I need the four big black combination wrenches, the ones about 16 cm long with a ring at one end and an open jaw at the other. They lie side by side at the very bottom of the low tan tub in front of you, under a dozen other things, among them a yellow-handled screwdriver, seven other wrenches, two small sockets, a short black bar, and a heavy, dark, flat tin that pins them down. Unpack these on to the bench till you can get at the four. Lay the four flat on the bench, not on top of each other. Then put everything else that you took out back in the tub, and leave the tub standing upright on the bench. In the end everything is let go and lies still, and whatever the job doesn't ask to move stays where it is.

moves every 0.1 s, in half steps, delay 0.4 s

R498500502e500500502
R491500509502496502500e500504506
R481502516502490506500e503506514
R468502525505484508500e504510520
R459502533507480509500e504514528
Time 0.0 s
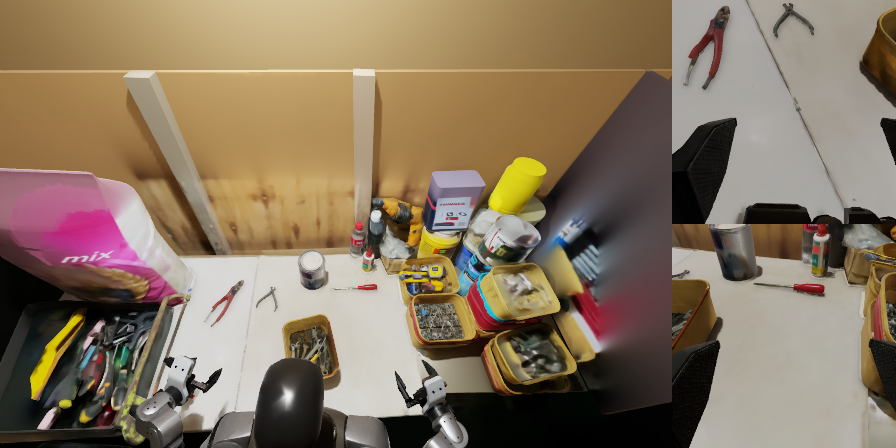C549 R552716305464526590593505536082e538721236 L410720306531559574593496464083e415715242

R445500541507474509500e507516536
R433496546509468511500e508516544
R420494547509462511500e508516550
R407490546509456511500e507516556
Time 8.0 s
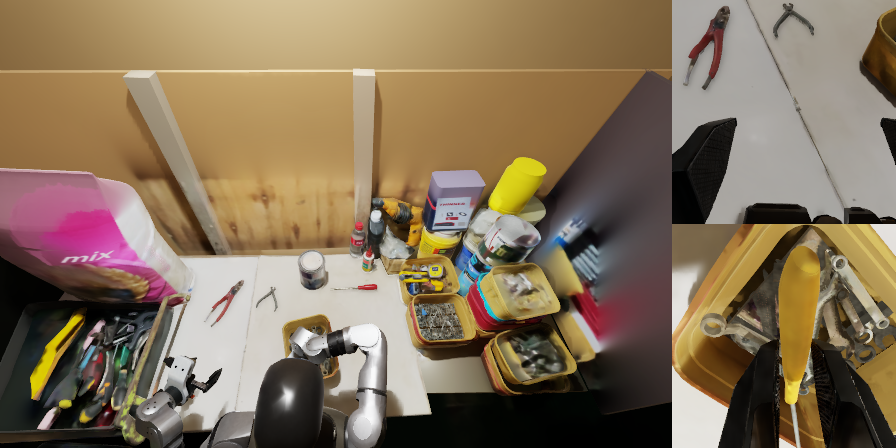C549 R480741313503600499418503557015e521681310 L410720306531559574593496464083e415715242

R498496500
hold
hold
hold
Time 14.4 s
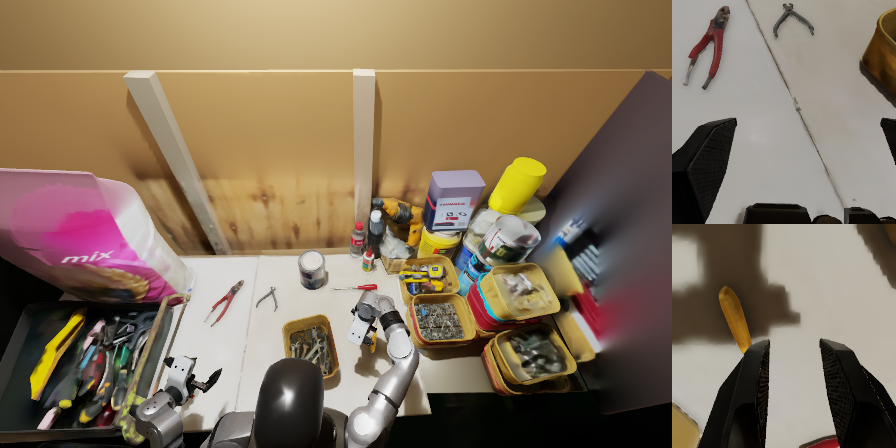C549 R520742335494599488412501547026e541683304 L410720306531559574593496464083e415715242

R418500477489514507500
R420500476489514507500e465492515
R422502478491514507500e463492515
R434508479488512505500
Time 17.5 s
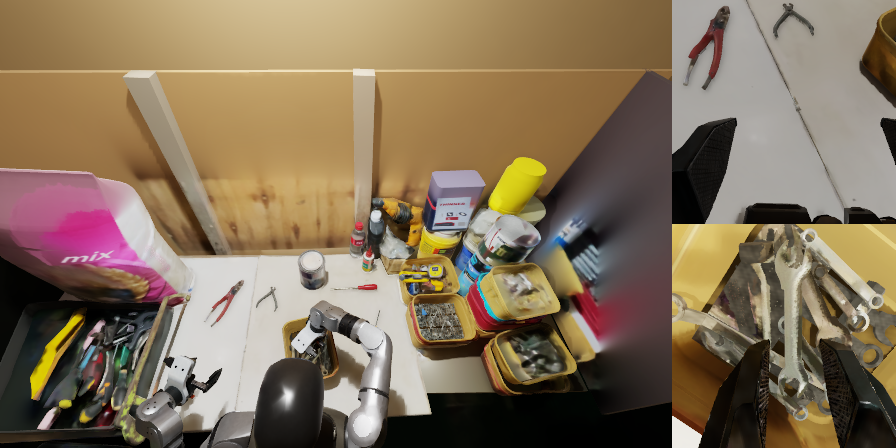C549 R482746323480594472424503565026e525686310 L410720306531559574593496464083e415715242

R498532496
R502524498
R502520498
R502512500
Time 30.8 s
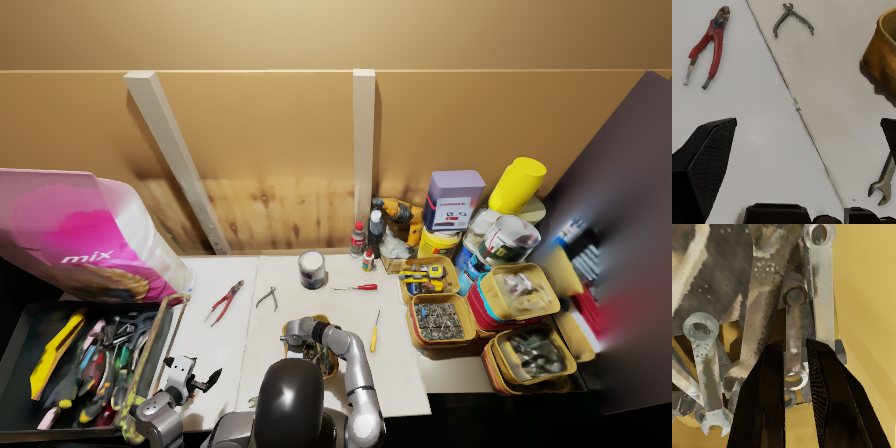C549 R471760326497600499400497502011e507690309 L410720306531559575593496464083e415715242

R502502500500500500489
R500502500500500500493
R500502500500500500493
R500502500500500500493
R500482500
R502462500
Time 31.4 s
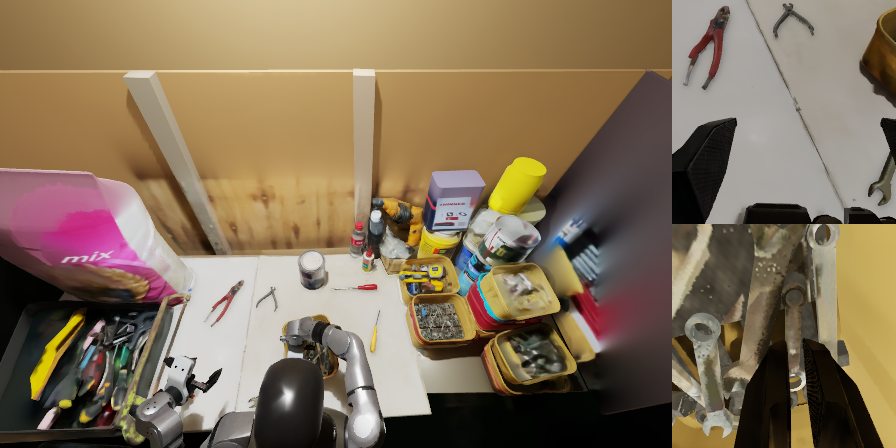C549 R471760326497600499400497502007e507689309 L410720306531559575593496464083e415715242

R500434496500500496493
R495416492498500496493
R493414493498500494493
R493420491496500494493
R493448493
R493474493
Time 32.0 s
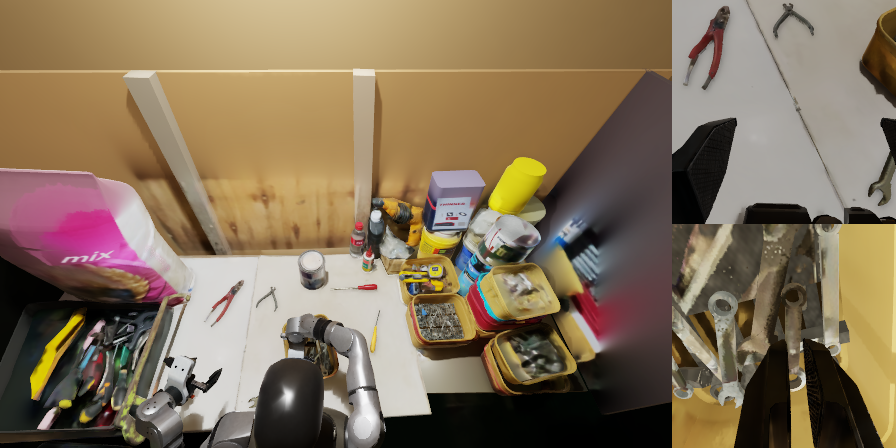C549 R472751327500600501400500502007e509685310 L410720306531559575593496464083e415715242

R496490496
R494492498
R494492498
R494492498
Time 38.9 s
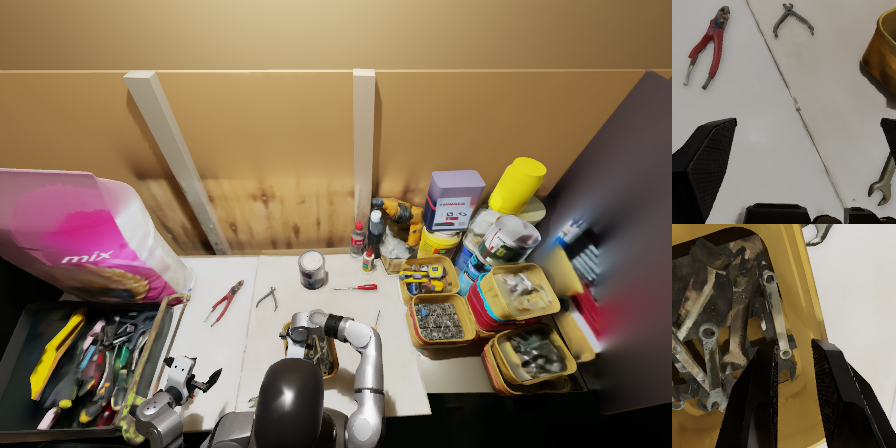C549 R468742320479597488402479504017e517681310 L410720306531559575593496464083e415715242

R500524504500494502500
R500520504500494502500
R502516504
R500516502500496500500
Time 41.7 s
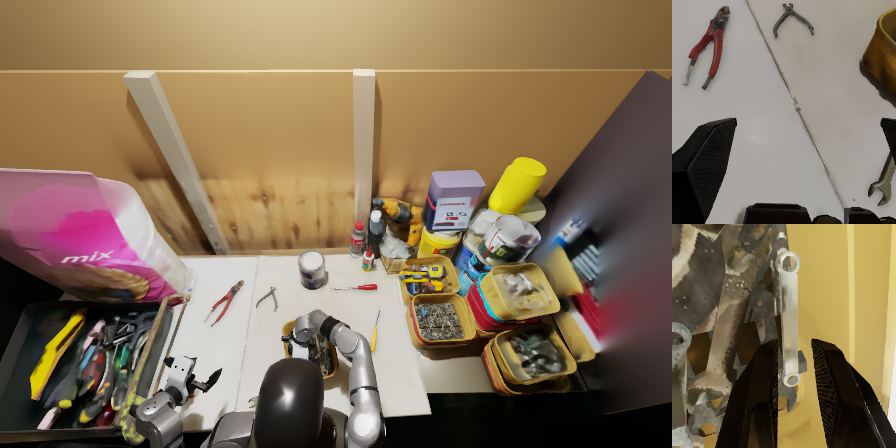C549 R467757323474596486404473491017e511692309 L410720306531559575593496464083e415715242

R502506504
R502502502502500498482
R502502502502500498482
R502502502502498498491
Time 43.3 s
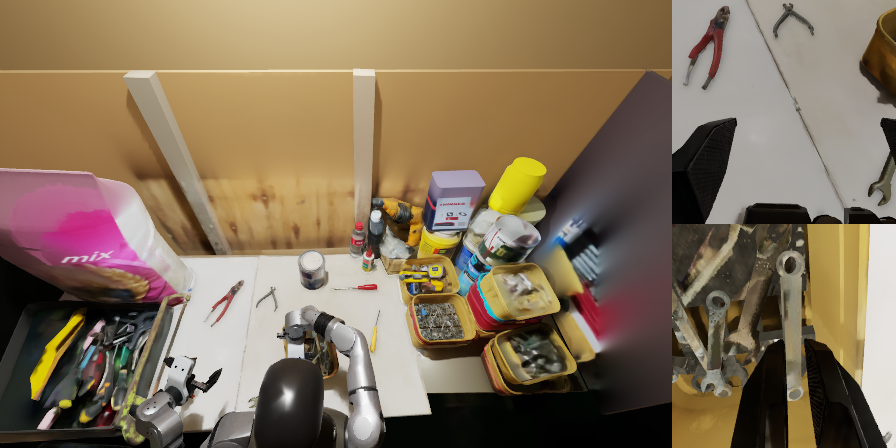C549 R470746324496600492401495488009e508685310 L410720306531559575593496464083e415715242

R496494500
R496494500
R496496500
R496498500
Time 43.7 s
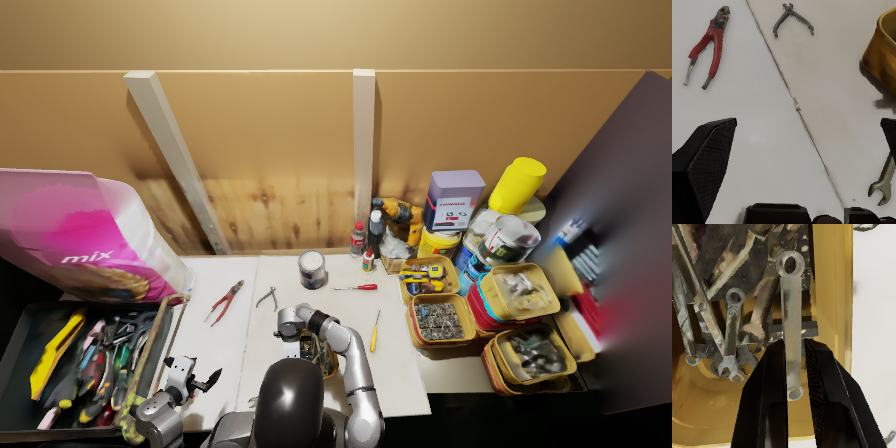C549 R470741324504600491401503489009e506682309 L410720306531559575593496464083e415715242

R498498502
hold
hold
hold
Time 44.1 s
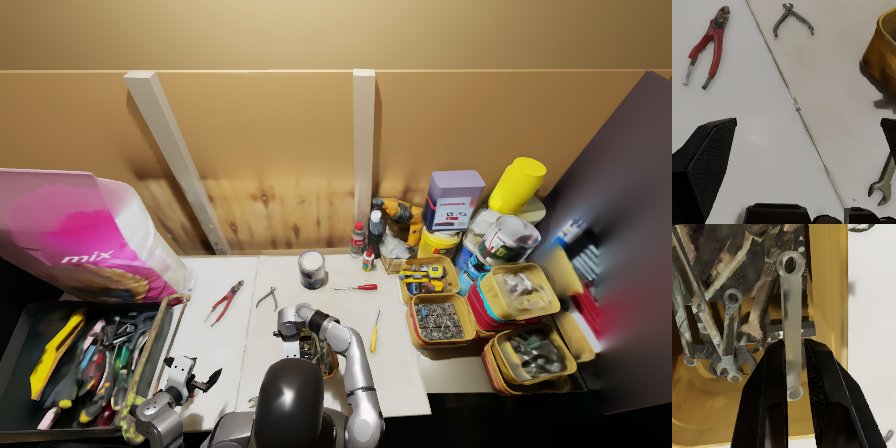C549 R470741324503600491401502490009e506682309 L410720306531559575593496464083e415715242

hold
R525500490500502500491
R551500480500506500491
R570504468500506498491
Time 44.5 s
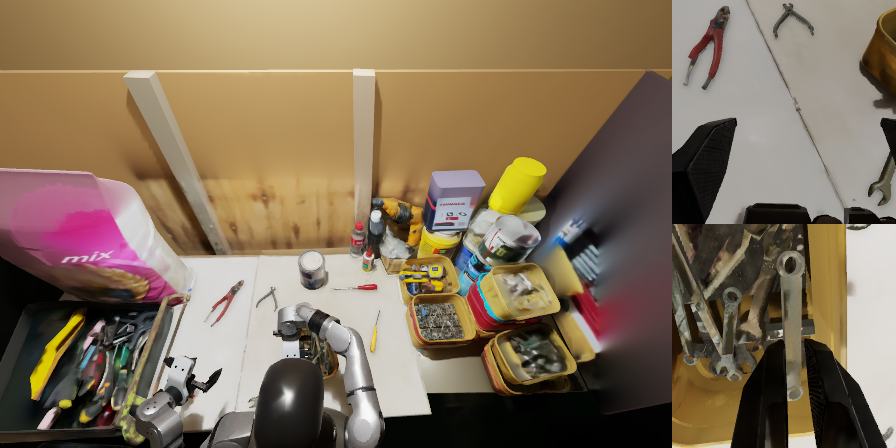C549 R470741324502600491401501490009e507681309 L410720306531559575593496464083e415715242

R573508462500504498491
R571508462500504498491
R573506464500506498491
R573506464500506498491
R573506464500504500491
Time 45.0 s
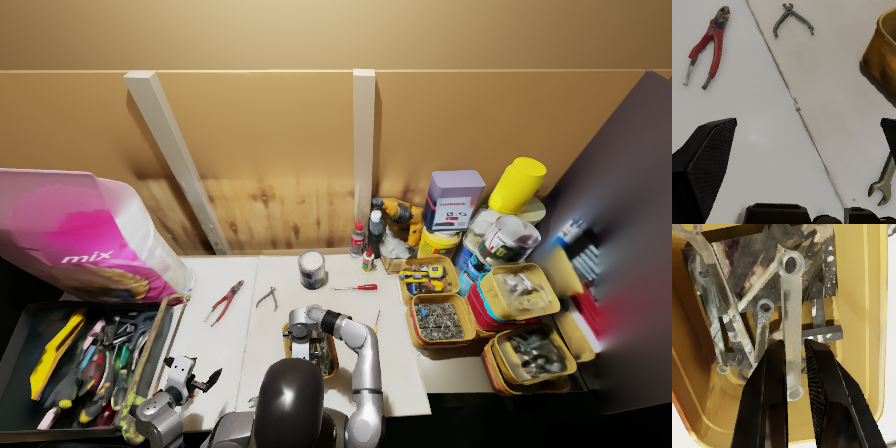C549 R479740321501600490400501495009e517678310 L410720306531559575593496464083e415715242

R573506464500504500491
R575508464500504498491
R575510462500504498491
R575510462498504498491
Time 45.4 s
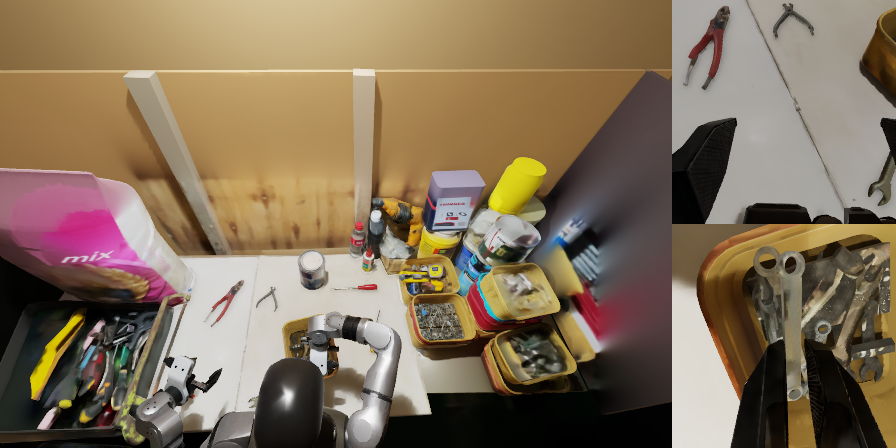C549 R492740317501600490400501503009e531674307 L410720306531559575593496464083e415715242

R575512462498506498491
R575512462498504498491
R575516460498504498491
R575518460496504500491
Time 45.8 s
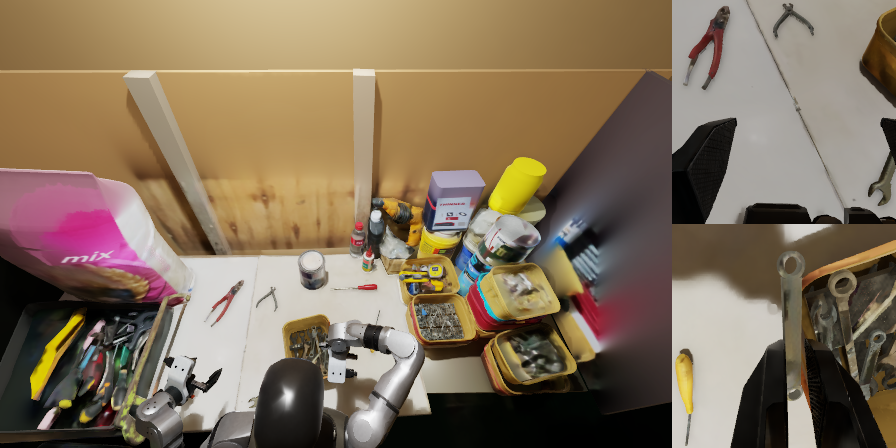C549 R506740312500600492400501509009e543672301 L410720306531559575593496464083e415715242

R575520460496504500491
R573526460496504498491
R573534460496504498491
R561534465
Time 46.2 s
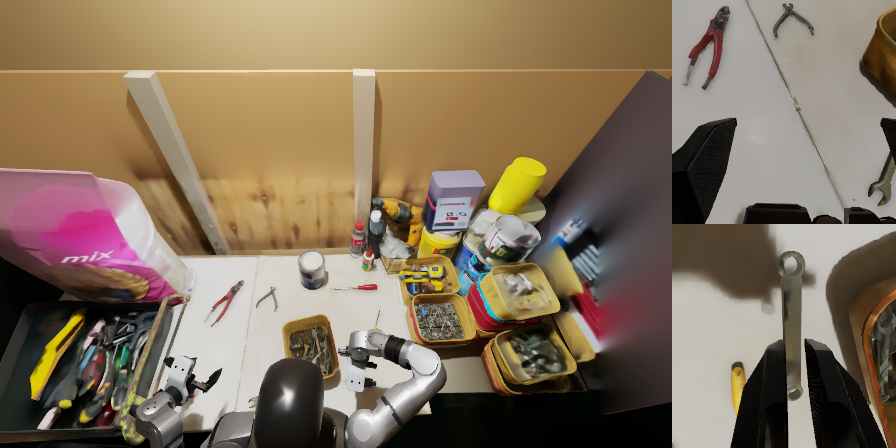C549 R520741307500600493401501516009e553671291 L410720306531559575593496464083e415715242

R550544472496502498491
R540556477496504498491
R529574482
R515584489
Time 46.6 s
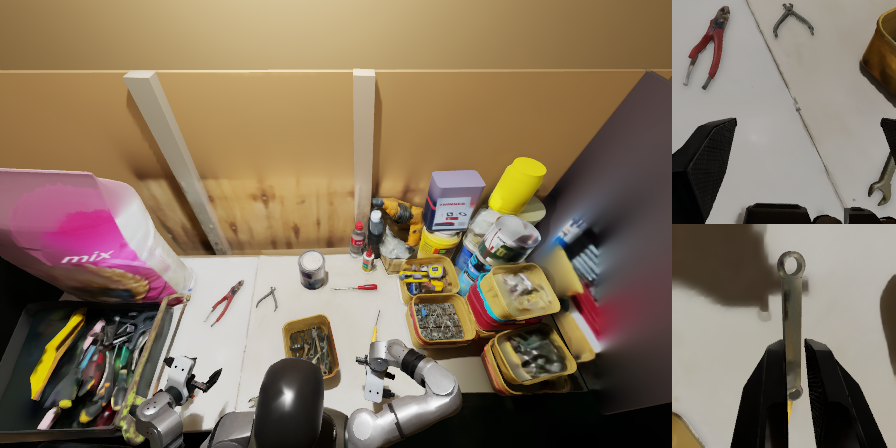C549 R532744302499600492402500520009e558672281 L410720306531559575593496464083e415715242

R507562493
R509546493
R507542491
R505536488
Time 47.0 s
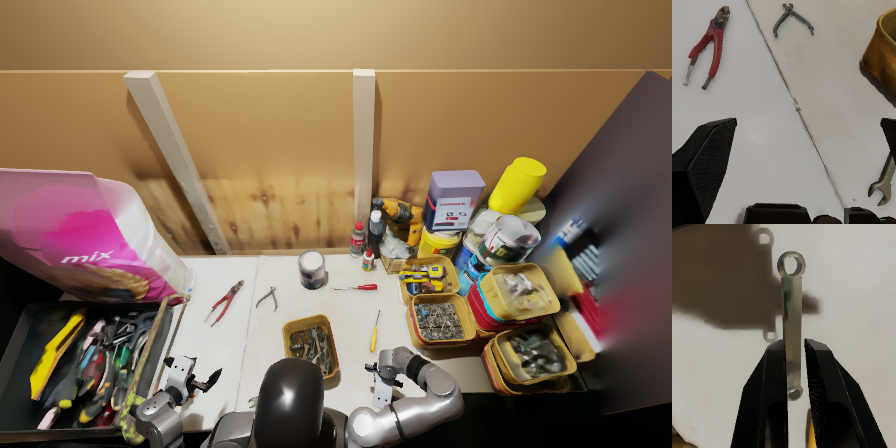C549 R537756299498600491402500522009e559675281 L410720306531559575593496464083e415715242

R507524489
R507512487
R505510484
R505508484496500498514
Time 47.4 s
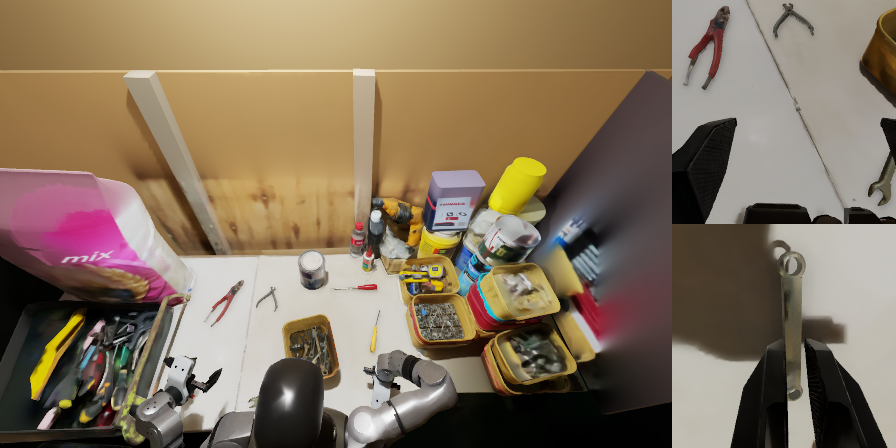C549 R537763300498600492403500523009e558679285 L410720306531559575593496464083e415715242

R505508484496500498511
R505506482496500498508
R505506482
R503504488
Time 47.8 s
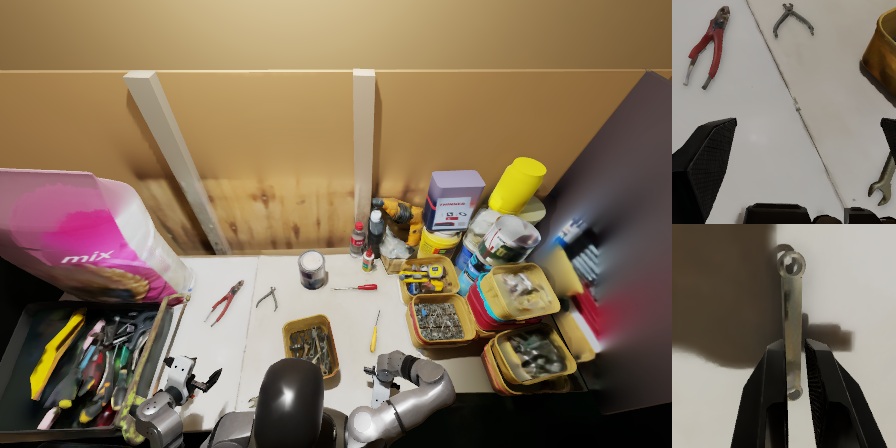C549 R538763300499600493403500523010e558680285 L410720306531559575593496464083e415715242

R501504492
R500476494
R500450496
R486424501498498502500
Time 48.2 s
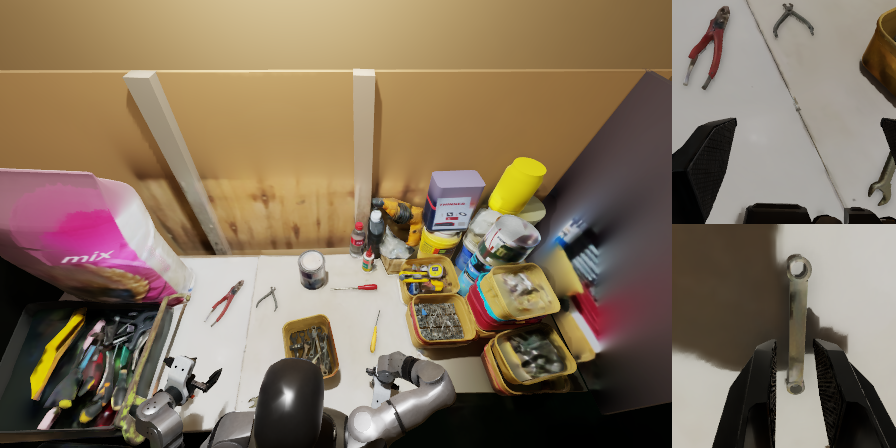C549 R539764299499600492403501524019e558680285 L410720306531559575593496464083e415715242

R472416504495500506500
R474442502495500506500
R484474497494500504500
R492494497
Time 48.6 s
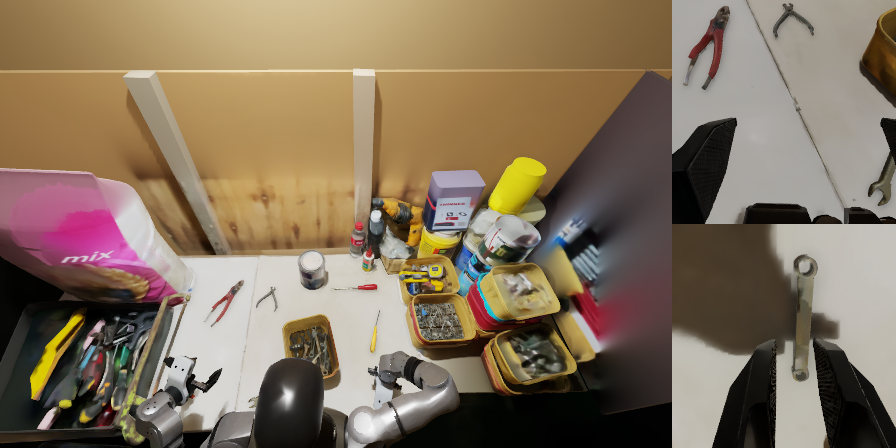C549 R540757299501600492403503524019e559677282 L410720306531559575593496464083e415715242

R494496502
R494496504
R494496504
R496498504
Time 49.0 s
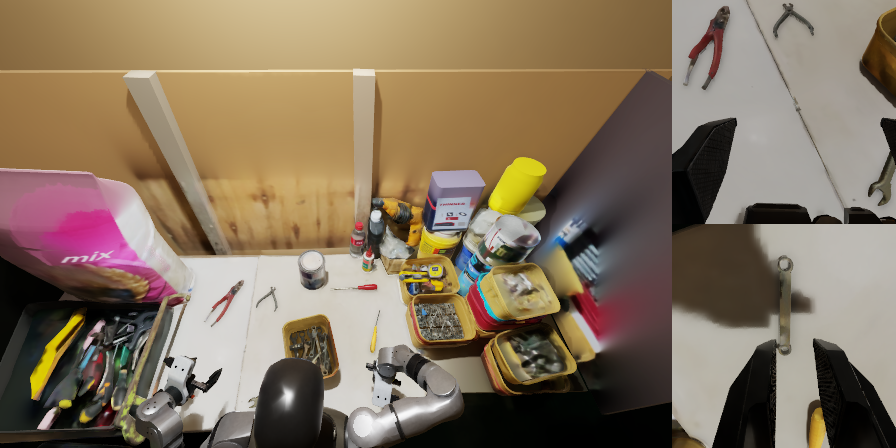C549 R537750299499599490403502524019e559674280 L410720306531559575593496464083e415715242

R498498502
hold
hold
hold
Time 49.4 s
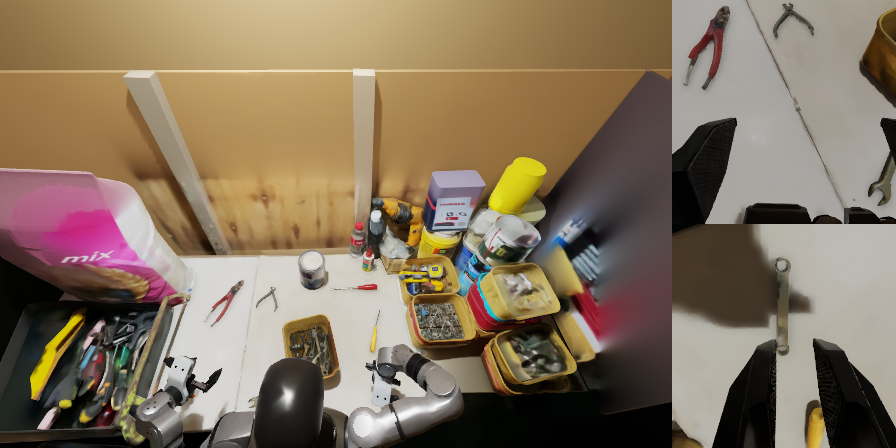C549 R537750299499599490403501524019e559674280 L410720306531559575593496464083e415715242

hold
R491480507
R479460512
R453458520498502502506
R438468523496502504506
R432476528496502504500
R430482532
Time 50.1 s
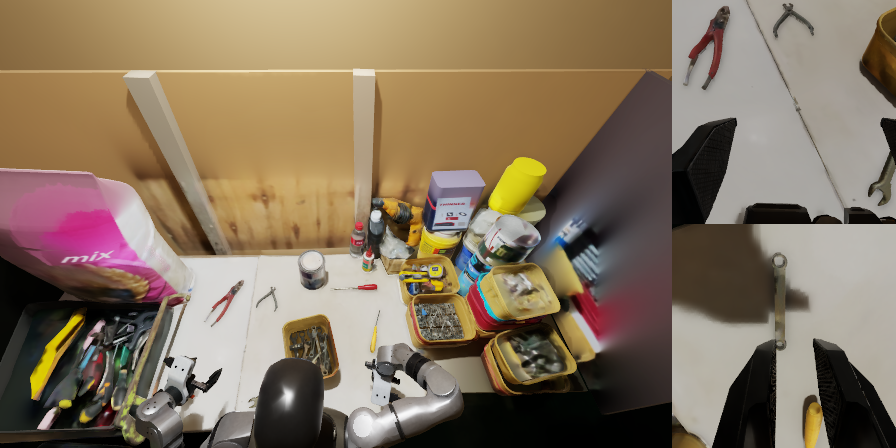C549 R535747301499600491403501524019e558673281 L410720306531559575593496464083e415715242

R429488536498504504500
R427490538498504504500
R450492532500506502500
R449492534500506502500
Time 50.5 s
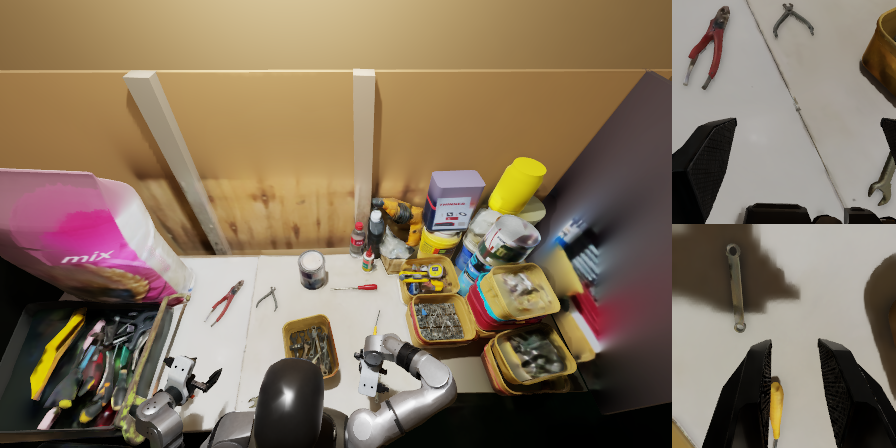C549 R524742305497599488402500522024e555672288 L410720306531559575593496464083e415715242

R441494537
R425496544500504504500
R449494536502506504500
R447494538502506504500
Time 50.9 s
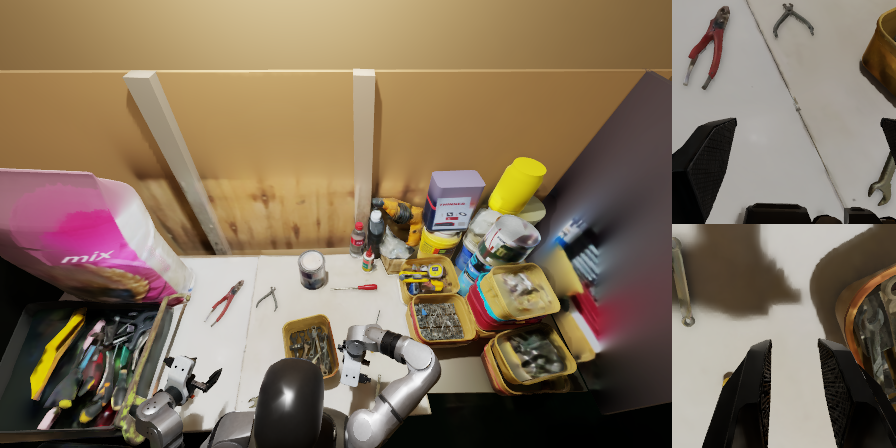C549 R514741310496599487403499523024e549672296 L410720306531559575593496464083e415715242

R439496539
R423498544500502504500
R449496536502506504500
R451500534500506504500
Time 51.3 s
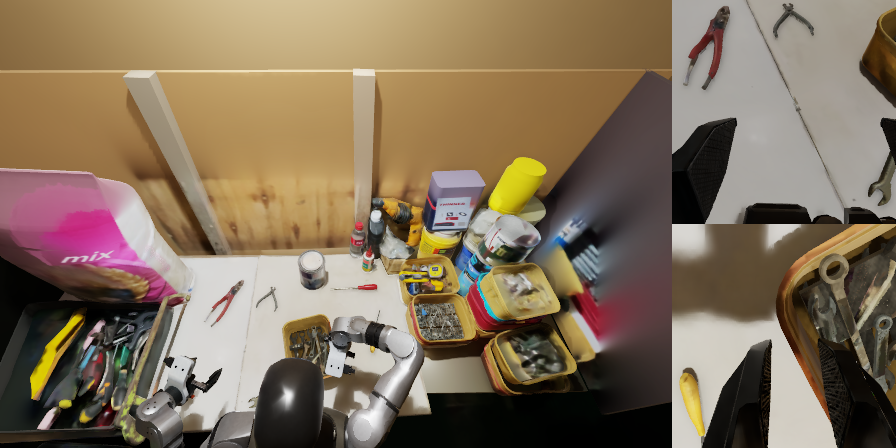C549 R503741315495599485403498524024e540674303 L410720306531559575593496464083e415715242

R450504532
R444504533
R457500534502506504500
R468498527502504504500
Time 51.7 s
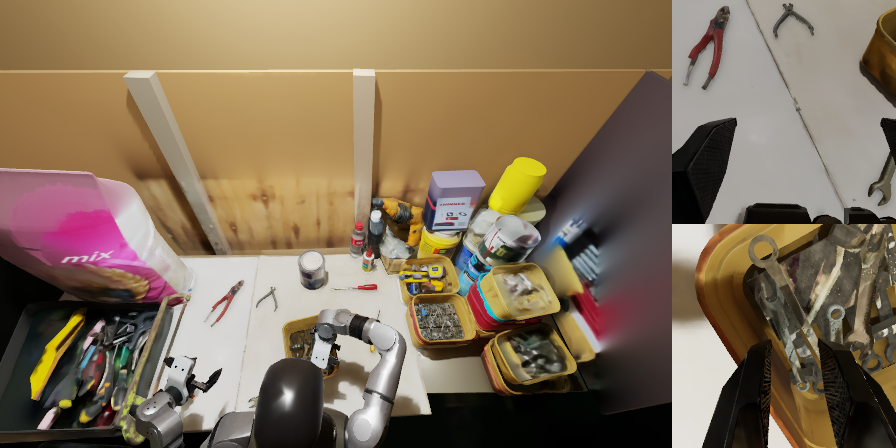C549 R493742320494599485403498524024e531677308 L410720306531559575593496464083e415715242

R476502520
R481506516
R483508511
R485506511
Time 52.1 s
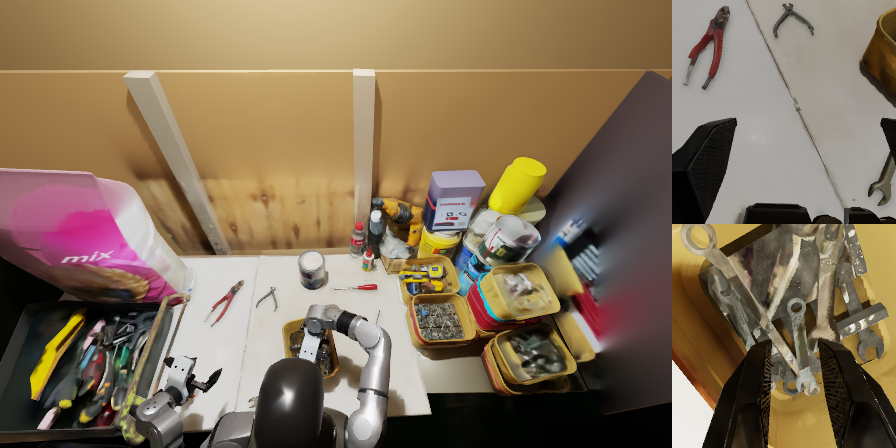C549 R483744324493598484403497525024e523680310 L410720306531559575593496464083e415715242

R487504511
R489504511502502502500
R491504511
R491504511
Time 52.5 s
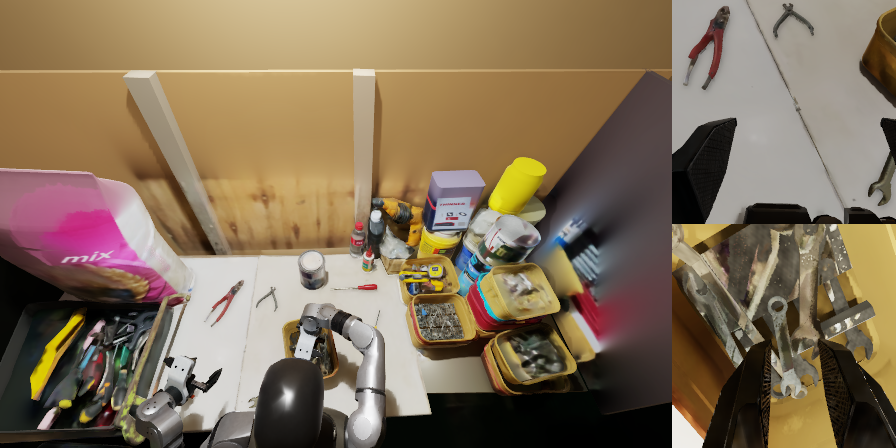C549 R481746325492598484403497525024e519683310 L410720306531559575593496464083e415715242

R493502511
R495498510
R497496508
R498496506
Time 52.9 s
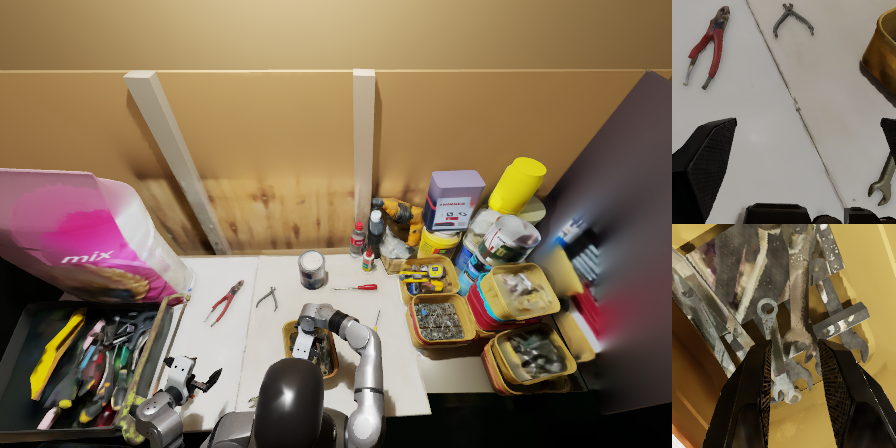C549 R479747326492598483403496526024e517684310 L410720306531559575593496464083e415715242

R498496506
R498496506
R498498506
R498498504
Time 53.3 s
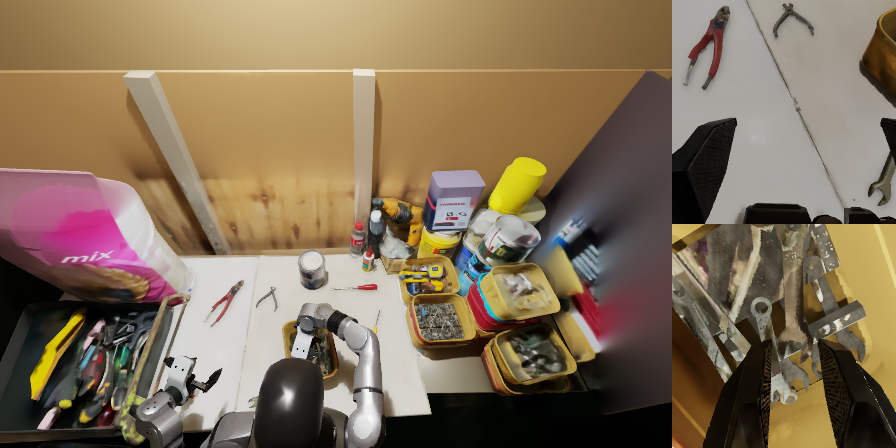C549 R478747326491598483404496526024e517685310 L410720306531559575593496464083e415715242

hold
hold
hold
R498520496500498500494
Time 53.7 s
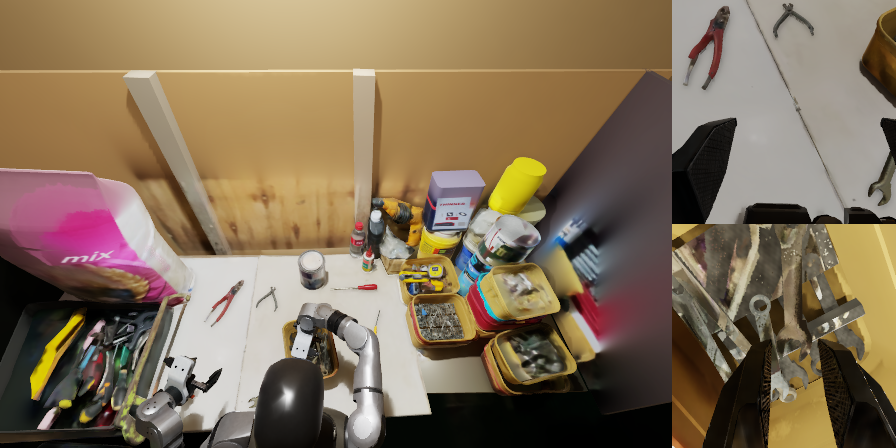C549 R478747327491598484404496526024e516685310 L410720306531559575593496464083e415715242

R495540492498498500494
R497548492
R502544496
R502532498
R502526498
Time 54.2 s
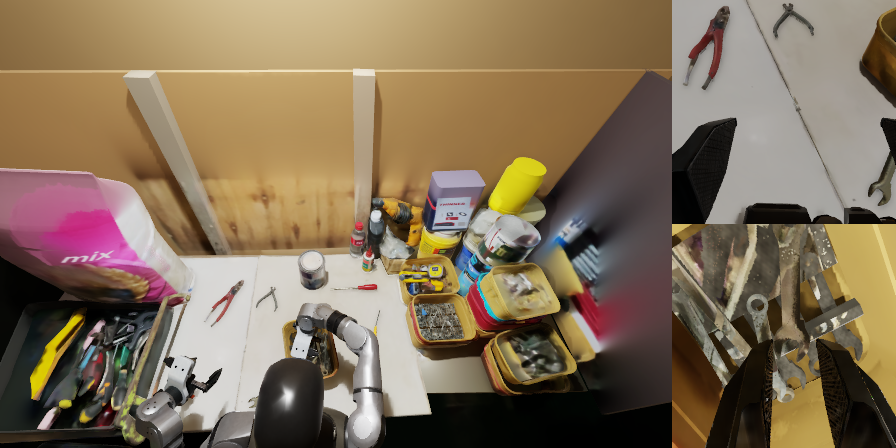C549 R477749327491598484403495525021e516686310 L410720306531559575593496464083e415715242

R504522498
R504522498
R504522496
R504522496
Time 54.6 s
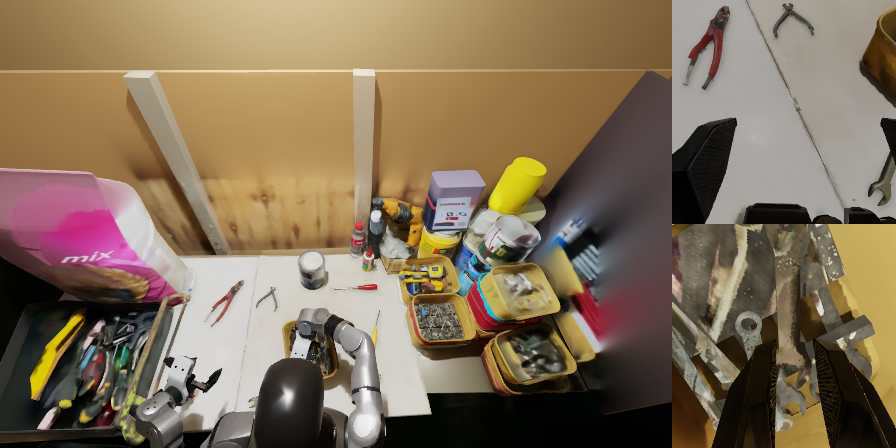C549 R476755326491598484403495525019e514690310 L410720306531559575593496464083e415715242

R504516496
R504510498
R504508498500500500487
R504508496500498500487
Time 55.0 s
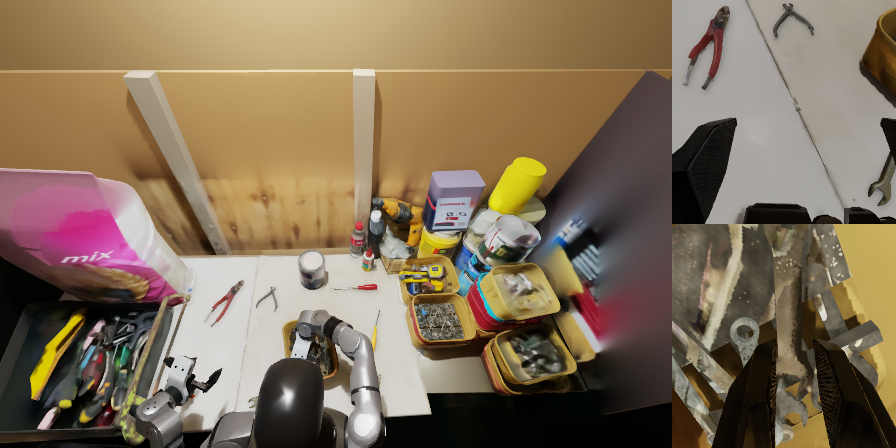C549 R476758325491598484403495525019e513692310 L410720306531559575593496464083e415715242

R504508496498498498492
R506506496498500498492
R505506494498500498492
R506488496
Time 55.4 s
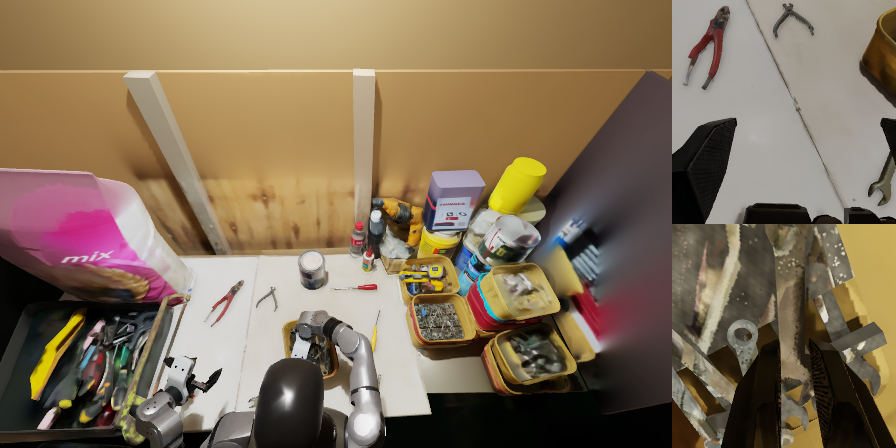C549 R476759326490598485403494525014e513692309 L410720306531559575593496464083e415715242

R506468500
R506438496498500494490
R496414496498500494490
R492412495496500494490
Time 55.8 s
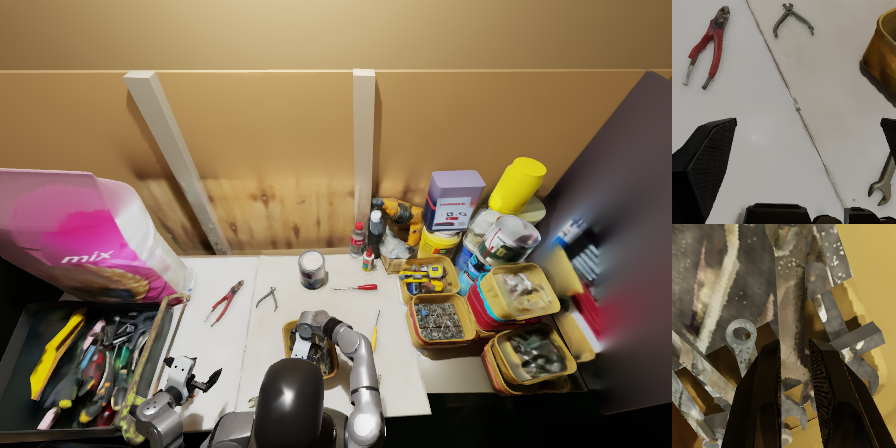C549 R476759326490598485403494525014e513691310 L410720306531559575593496464083e415715242

R490418495496500494490
R492446497
R492470499
R492486499
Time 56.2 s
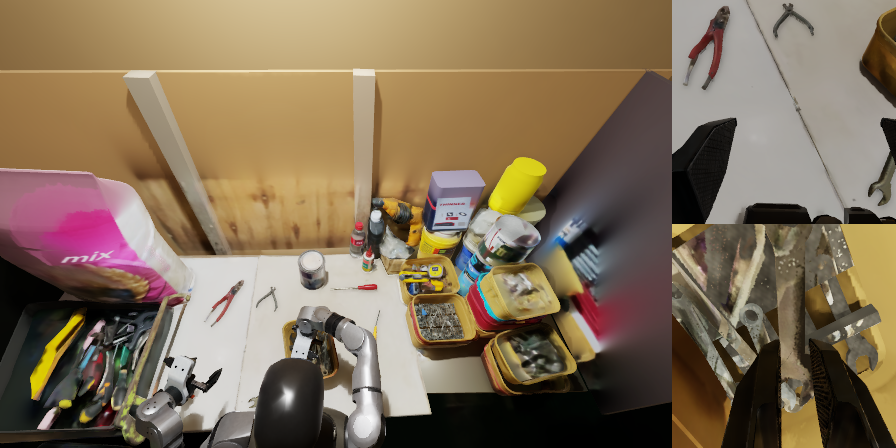C549 R479747326497599484403501525014e515685310 L410720306531559575593496464083e415715242

R490488501
R490488503
R492488503
R494490502
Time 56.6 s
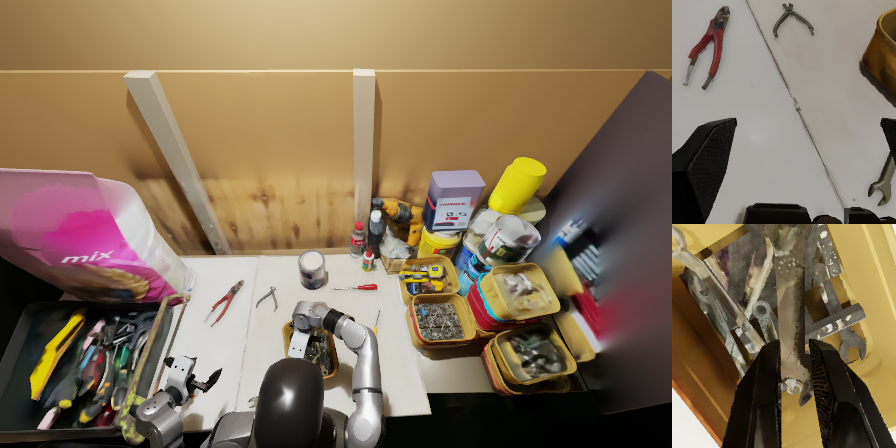C549 R479742325499598482403504525014e515681310 L410720306531559575593496464083e415715242

R496494502
R498496500
hold
hold
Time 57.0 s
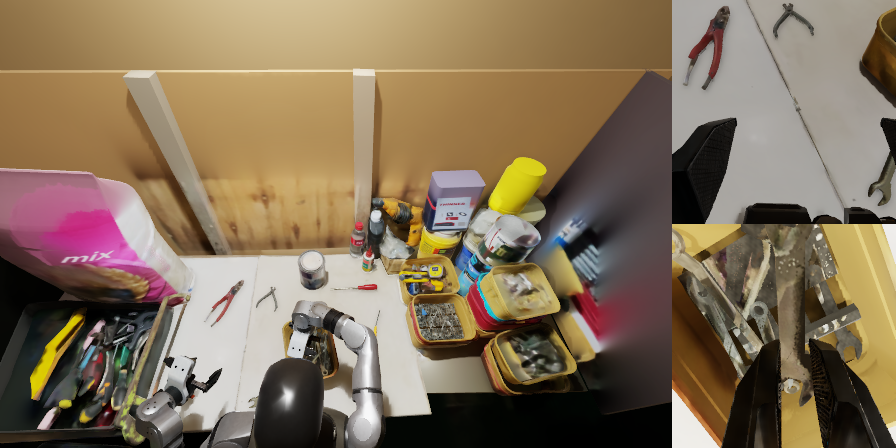C549 R478741325498598482403503525014e515681310 L410720306531559575593496464083e415715242

hold
hold
R528500498
R556502497500498500490
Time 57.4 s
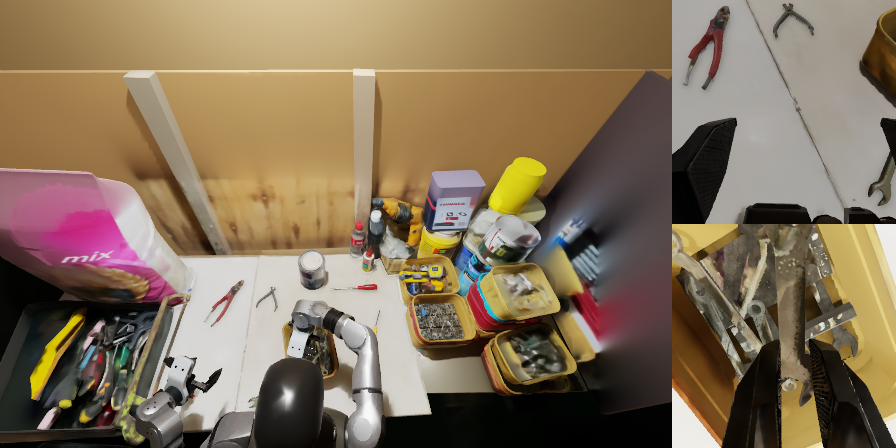C549 R478741325498598483403502525014e516680310 L410720306531559575593496464083e415715242

R576504496
R580508492498492498490
R581510489498490498490
R555510491498492498490
R555508491498492498490
R566508493500494498490
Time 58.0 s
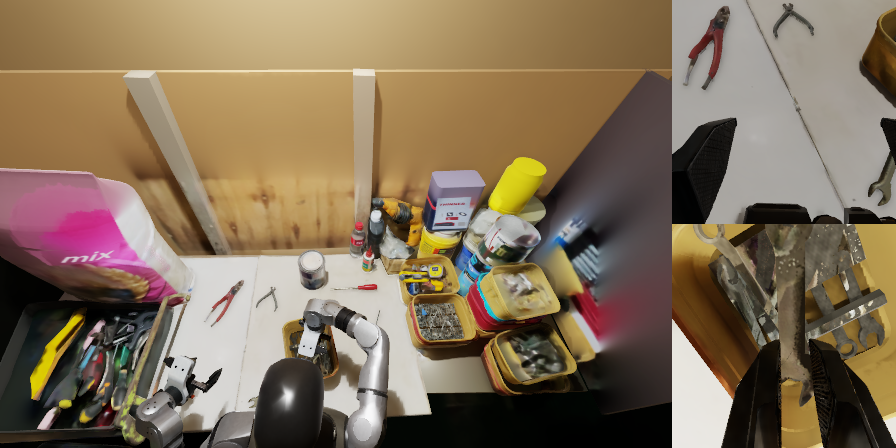C549 R489740326497598483403501526014e525679309 L410720306531559575593496464083e415715242

R584508493
R557510491498494498490
R554518492498492498490
R564528495498494498490
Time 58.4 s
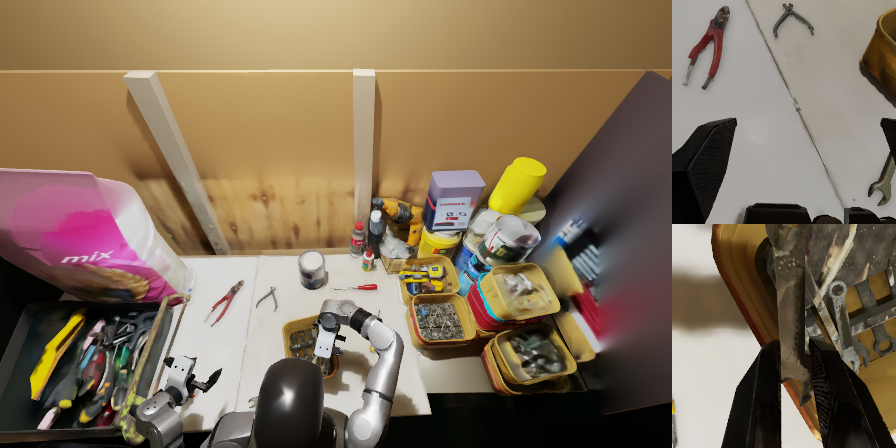C549 R499740325497598482403501524014e532678308 L410720306531559575593496464083e415715242

R564526497
R552544496
R542562497498494498490
R534554497
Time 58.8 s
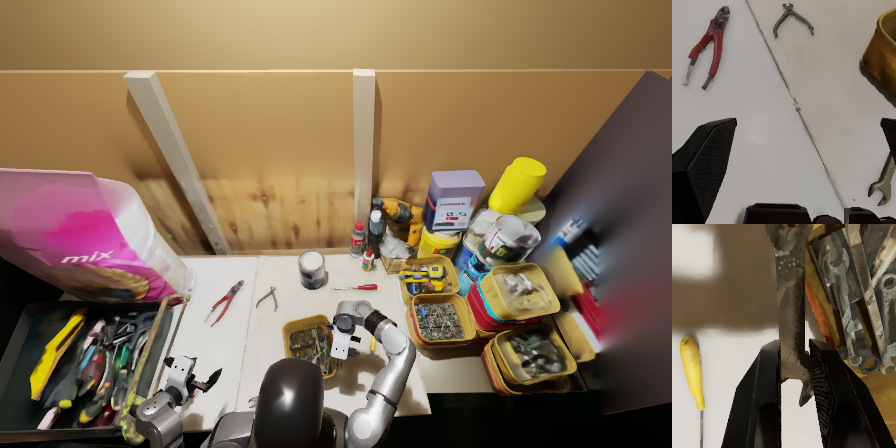C549 R511742325497598482402501521014e539678304 L410720306531559575593496464083e415715242

R518558501
R510568499
R508568497
R510556501
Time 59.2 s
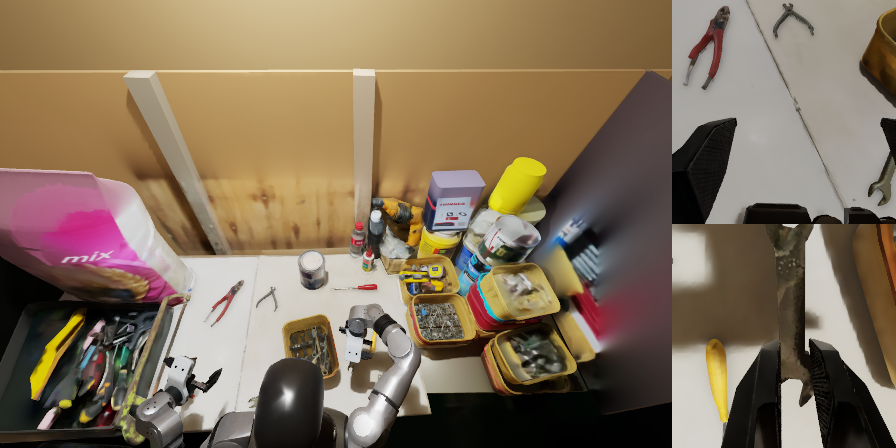C549 R518748324497598482402501520014e542682303 L410720306531559575593496464083e415715242

R508550501
R508536499
R510522499
R510512497
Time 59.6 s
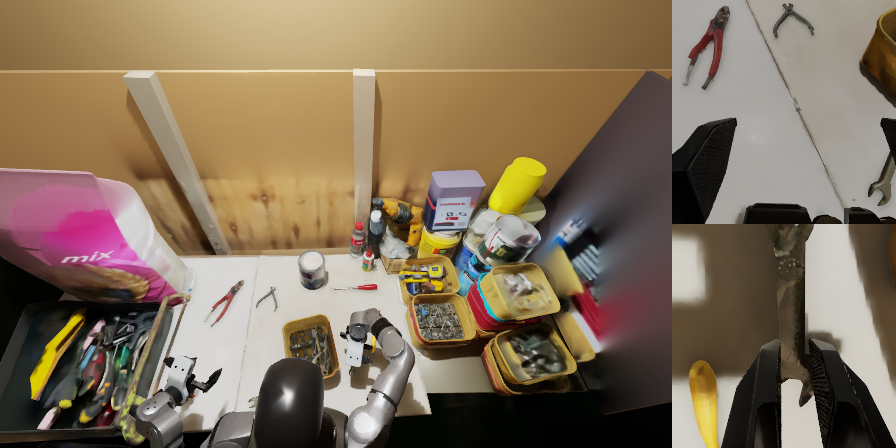C549 R519759324498598481402501519014e539688304 L410720306531559575593496464083e415715242

R505510494
R505508494498500498514
R505506494498498498511
R505506494498498498507
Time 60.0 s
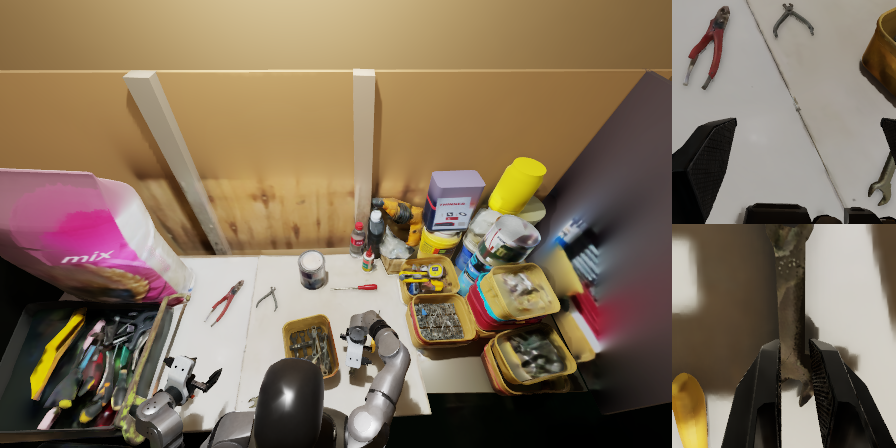C549 R519764325498598482402501519014e538692305 L410720306531559575593496464083e415715242

R505506494
R505506494
R506504496
R504478496
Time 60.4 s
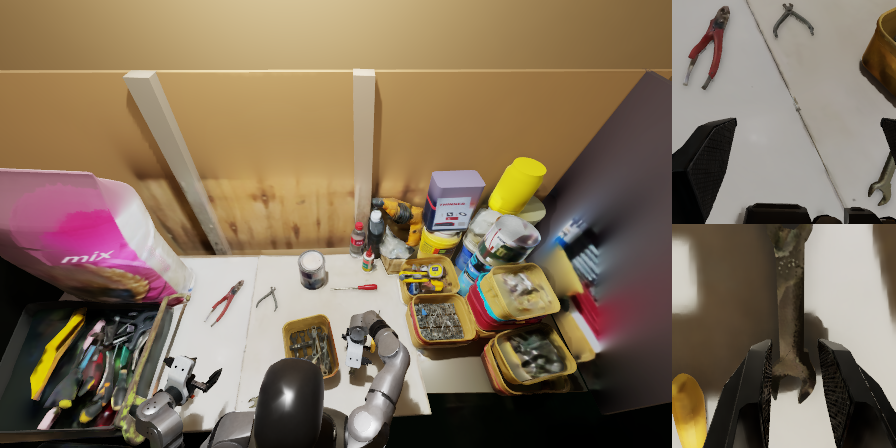C549 R519764325497598482402501519024e538692305 L410720306531559575593496464083e415715242

R502450498
R488416499504498500495
R476396498506496500495
R456404498506494498500
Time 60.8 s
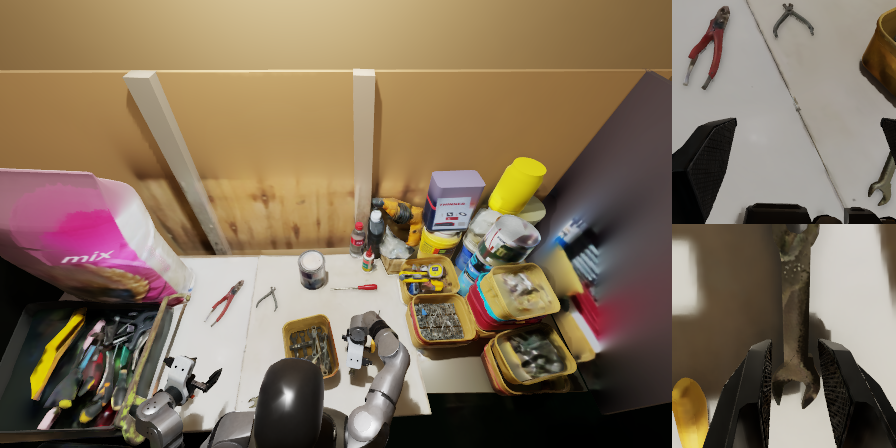C549 R520764324498598482402502519024e538691305 L410720306531559575593496464083e415715242

R440420497504494500500
R455454496
R476478496
R490492499
